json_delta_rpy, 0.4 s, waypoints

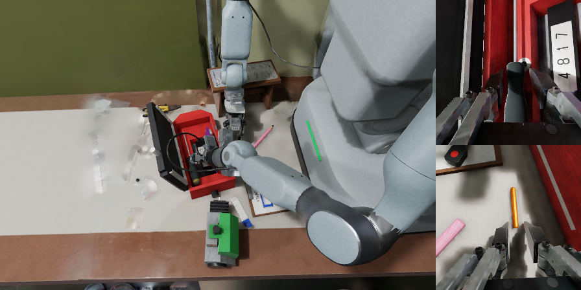R 272 -125 11, 2 53 -85, 100 -3 1, 21. L 448 -54 60, 53 -43 -73, -84 -18 -51, 33. Camera 379 439 911, -3 -54 -84, -100 8 -1

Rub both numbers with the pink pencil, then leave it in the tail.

{"right": {"position": {"x": 0.0, "y": 0.1, "z": 0.0}, "grip": 0.22}, "left": {"position": {"x": -0.9, "y": -1.7, "z": 0.6}, "rotation": {"roll": -0.1, "pitch": 0.0, "yaw": -0.1}, "grip": 0.32}}
